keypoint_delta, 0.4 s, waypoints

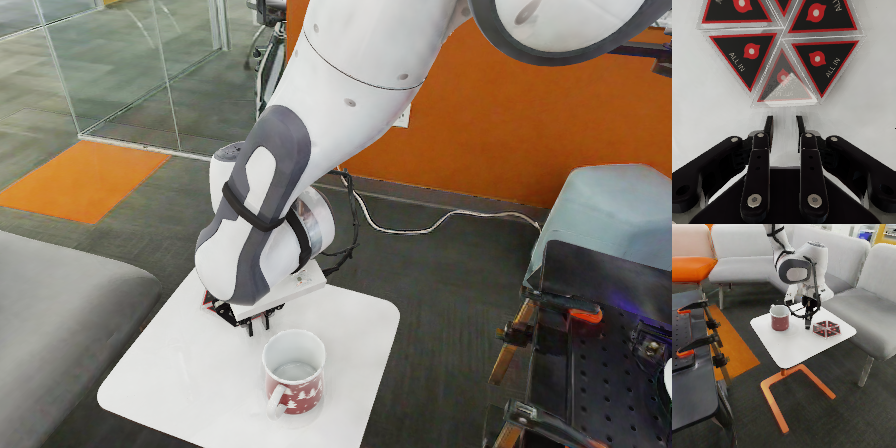R -106 616 496, 0 100 0, 86 0 51, 26. Camera 632, 3 61 79, 100 -5 0

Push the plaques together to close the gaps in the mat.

R495500509496500499503500503
